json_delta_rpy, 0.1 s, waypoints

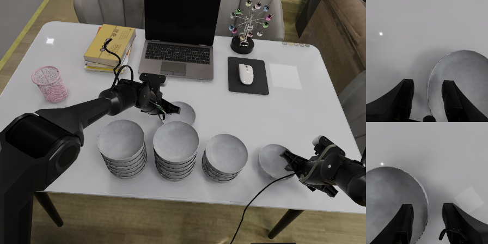R 263 -365 57, 36 -8 -93, -61 -78 -17, 34. L 465 37 51, 43 -29 -85, -30 -94 17, 33. Camera -9 1 691, 56 -5 -83, 2 -100 7

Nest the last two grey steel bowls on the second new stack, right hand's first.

{"right": {"position": {"x": 3.8, "y": 0.6, "z": -6.5}, "rotation": {"roll": 0.0, "pitch": -0.7, "yaw": 0.3}}, "left": {"position": {"x": 0.5, "y": -0.7, "z": -3.7}, "rotation": {"roll": 0.2, "pitch": 0.0, "yaw": -1.2}, "grip": 0.38}}
